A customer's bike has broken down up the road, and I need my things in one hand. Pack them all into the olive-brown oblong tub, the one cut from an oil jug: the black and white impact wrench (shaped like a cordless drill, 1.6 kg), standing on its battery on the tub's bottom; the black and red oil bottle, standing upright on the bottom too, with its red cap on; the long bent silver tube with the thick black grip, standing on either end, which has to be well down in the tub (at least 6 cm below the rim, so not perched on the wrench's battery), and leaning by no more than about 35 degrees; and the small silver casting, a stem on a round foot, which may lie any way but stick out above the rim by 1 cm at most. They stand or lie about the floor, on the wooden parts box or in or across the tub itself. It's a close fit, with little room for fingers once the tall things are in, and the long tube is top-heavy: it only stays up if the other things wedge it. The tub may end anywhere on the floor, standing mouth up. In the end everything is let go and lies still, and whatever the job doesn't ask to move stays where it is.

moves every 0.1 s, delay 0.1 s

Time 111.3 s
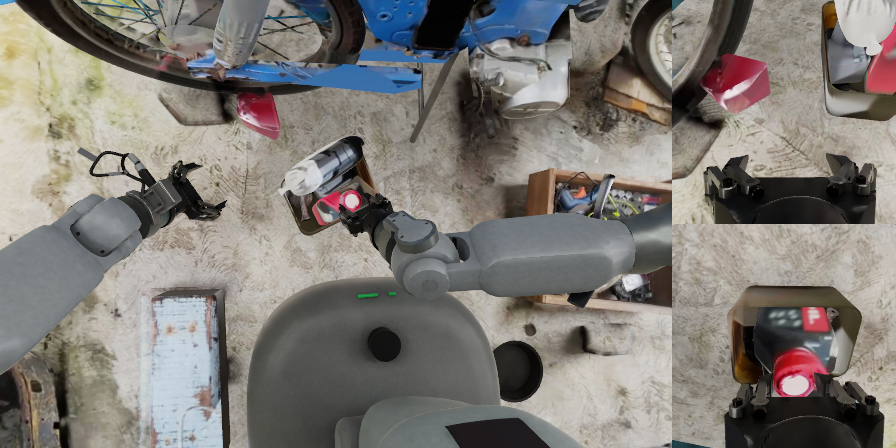C581 R535698277483591537410501456044e635603254 L464712287536584541560513421086e416575211

R503504497499500499520
R503504498499500499520
R503503498499500499517
R503503498499500499506
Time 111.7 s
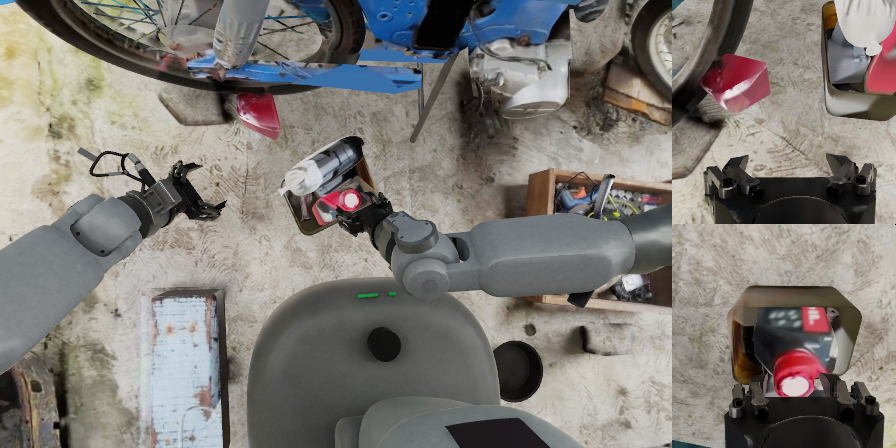C581 R535698277483591538410501456060e635603254 L464712287536584541560513421086e416575211

R503504497
R503504497
R503504497
R507488491499500499516
R510473484499501499516
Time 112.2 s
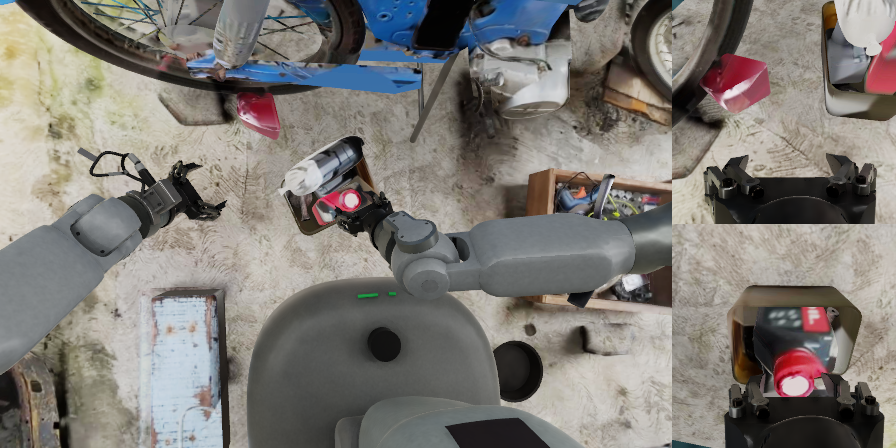C581 R536697277483591537410501457066e636603254 L464712287536584541560513421086e416575211

R528474481504507504511
R548485479508513507500
R566506473506515506500
R567515476506515507500
